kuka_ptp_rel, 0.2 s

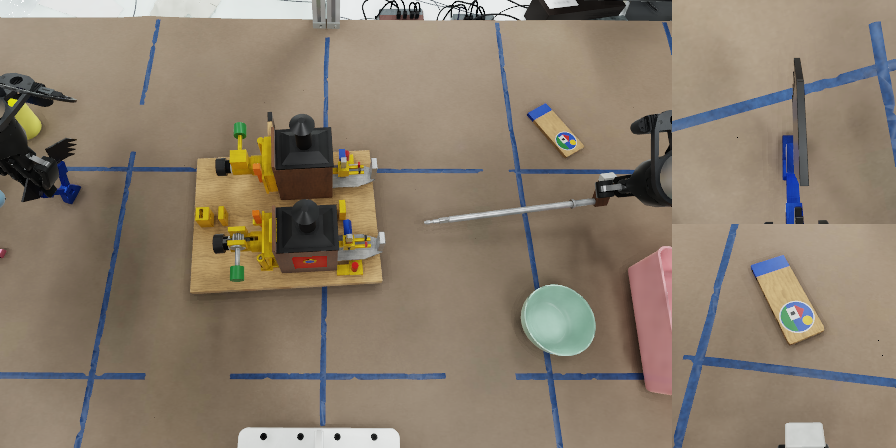R joints 50 -93 103 -57 103 49, 513 -514 95, 35 -3 -94, 9 -99 7, 24. L joints -59 -108 -90 -88 -132 -17, 520 506 86, -20 5 -98, -27 -96 1, 33. Camera 187 -18 796, 35 -1 -94, 0 -100 1

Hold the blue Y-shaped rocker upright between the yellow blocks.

R: PTP_REL {A1 -8.12, A2 -0.50, A3 0.41, A4 4.29, A5 -15.94, A6 5.05}
R: GRIP(0.1)
L: PTP_REL {A1 0.16, A2 0.00, A3 0.27, A4 -0.41, A5 0.05, A6 -0.21}
L: GRIP(32.6)
